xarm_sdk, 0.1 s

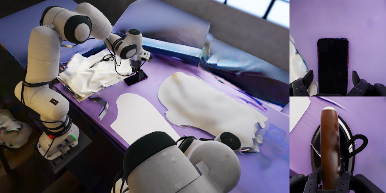R 317 -376 90, 0 0 -100, 59 -81 -1, 40. L 585 324 33, -1 -1 -100, -30 -95 1, 84. Camera -84 -364 1060, 45 41 -80, 67 -74 0
right.set_servo_cartesian([316.7, -376.2, 90.3, -179.7, 0.0, 35.8])
right.set_gripper_position(380)
left.set_servo_cartesian([584.5, 323.5, 32.9, 179.4, 0.1, -17.6])
left.set_gripper_position(798)

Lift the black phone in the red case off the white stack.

right.set_servo_cartesian([317.4, -377.2, 97.3, -179.7, 0.1, 35.8])
right.set_gripper_position(0)
left.set_servo_cartesian([589.8, 321.9, 16.4, 179.9, 0.1, -17.7])
left.set_gripper_position(803)
